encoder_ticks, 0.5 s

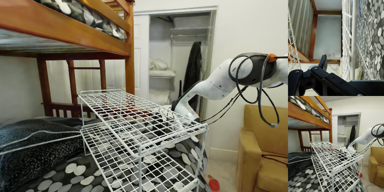R joints -14 47 10 -98 76 87 124, 594 211 211, -7 100 2, -1 2 -100, 87. Camera 69 523 562, 84 -49 -21, -50 -86 1
1883,2580,2161,935,2909,3033,3464,87

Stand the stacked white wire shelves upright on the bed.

1836,2590,2136,989,2857,2949,3494,88
